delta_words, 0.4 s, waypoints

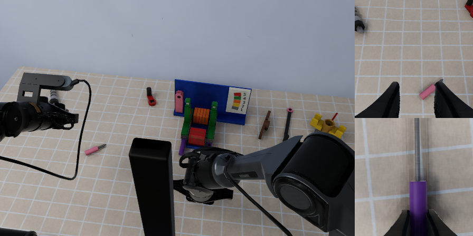R 60 748 419, 7 94 32, 98 -1 -20, 14. L -273 560 524, 9 69 72, 99 0 -12, 27. Camera 766, 0 74 67, 100 0 0

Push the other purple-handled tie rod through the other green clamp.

R right 1 up 4 away 10 ccw 1 close 14 L right 0 tipaway 0 open 1
